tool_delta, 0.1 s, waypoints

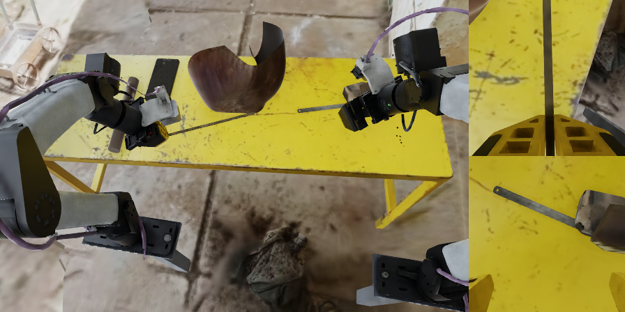R 230 629 420, -27 85 45, 87 1 50, 88. L -224 645 380, 46 88 13, 25 2 -97, 6. Camera 728, -8 89 44, 100 9 0

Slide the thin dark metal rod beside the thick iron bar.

R520525496487516514504 L491505488496503505494
